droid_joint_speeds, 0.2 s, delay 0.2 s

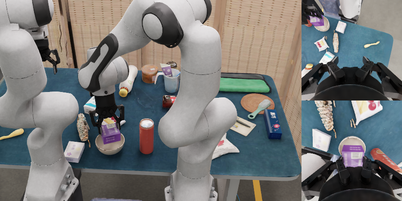R joints 34 4 20 -145 10 133 -24, 203 78 109, -28 -13 -95, 44 -90 0, 58. L joints 12 -11 7 -139 2 112 134, 368 379 241, -26 -8 -96, -31 95 0, 85. Camera -871 -207 1088, 79 9 -61, 11 -99 0

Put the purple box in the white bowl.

[0.00, 0.11, -0.01, 0.00, -0.03, 0.10, 0.02, 0.79, 0.00, 0.00, 0.00, 0.00, 0.00, 0.00, 0.00, 0.01]
